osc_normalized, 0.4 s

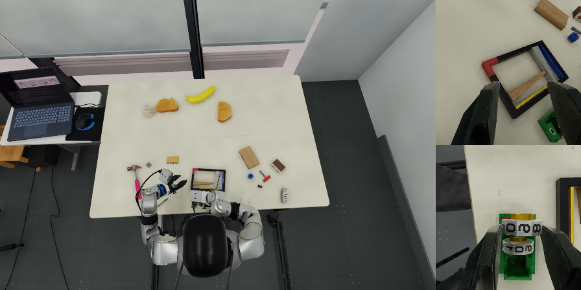R 184 39 56, 7 49 -87, 99 -16 -1, 33. L 277 116 123, 48 -70 -53, -60 -70 39, 42. Camera 68 -35 1104, 35 -2 -94, -7 -100 0

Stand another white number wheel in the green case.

[0.003, -0.003, -0.004, 0.000, 0.000, 0.000, 0.47, -0.005, 0.001, 0.001, -0.002, 0.005, -0.005, -0.06]
